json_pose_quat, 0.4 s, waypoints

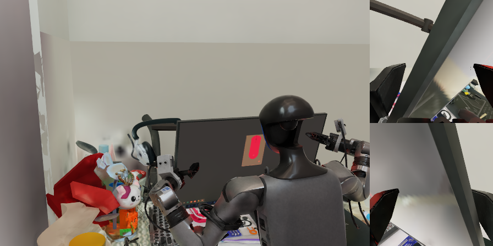R 313 -275 336, 74 65 18, 67 -68 -30, 82. L 292 208 263, 71 -66 24, -70 -65 31, 82. Camera -681 459 602, 95 -24 -19, -24 -97 0
{"right": {"position": [0.313, -0.275, 0.336], "rotation": [0.379, -0.625, -0.133, -0.669], "gripper": 0.082}, "left": {"position": [0.292, 0.208, 0.263], "rotation": [0.401, 0.604, -0.130, 0.677], "gripper": 0.082}}

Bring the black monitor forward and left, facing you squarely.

{"right": {"position": [0.310, -0.263, 0.338], "rotation": [0.387, -0.622, -0.136, -0.667]}, "left": {"position": [0.307, 0.220, 0.259], "rotation": [0.393, 0.613, -0.122, 0.675]}}
